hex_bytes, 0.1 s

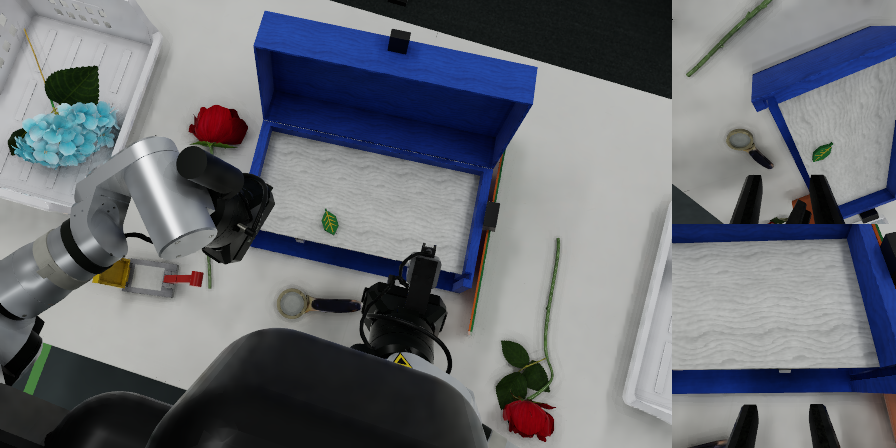R 107 984 95, 15 75 65, 98 0 -22, 38. L -119 894 174, 25 97 5, 52 -17 83, 36. Camera 1071, 0 98 19, 100 0 0

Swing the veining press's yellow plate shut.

80080080080080080096794674F8327C482C73F9BC
